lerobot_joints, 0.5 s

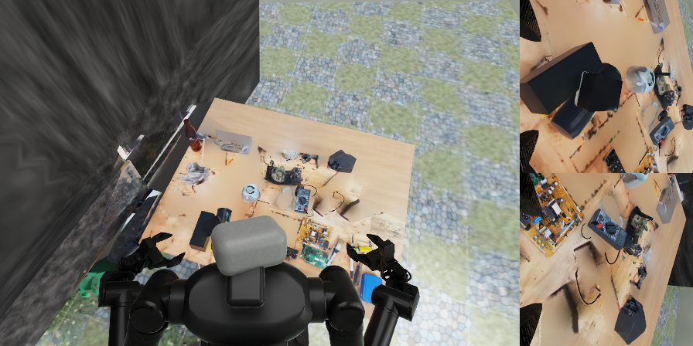R joints 39 -10 -44 -115 -6 16 59, 268 -443 175, 75 30 -58, 37 -93 0, 92. L joints 46 20 31 -121 1 9 -62, 256 311 171, 52 -59 -62, -76 -64 -2, 92. Camera -46 -32 1394, 46 0 -89, -1 -100 0
{"right_j1.pos": 39.2, "right_j2.pos": -10.3, "right_j3.pos": -43.7, "right_j4.pos": -115.3, "right_j5.pos": -6.4, "right_j6.pos": 15.7, "right_j7.pos": 58.6, "right_grip.pos": 100, "left_j1.pos": 45.6, "left_j2.pos": 19.9, "left_j3.pos": 31.0, "left_j4.pos": -121.3, "left_j5.pos": 1.4, "left_j6.pos": 8.8, "left_j7.pos": -62.4, "left_grip.pos": 100}

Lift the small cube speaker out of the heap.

{"right_j1.pos": 39.2, "right_j2.pos": -10.3, "right_j3.pos": -43.7, "right_j4.pos": -115.3, "right_j5.pos": -6.4, "right_j6.pos": 15.7, "right_j7.pos": 58.6, "right_grip.pos": 100, "left_j1.pos": 22.2, "left_j2.pos": 18.2, "left_j3.pos": 15.8, "left_j4.pos": -76.2, "left_j5.pos": 8.0, "left_j6.pos": -34.9, "left_j7.pos": -66.5, "left_grip.pos": 100}
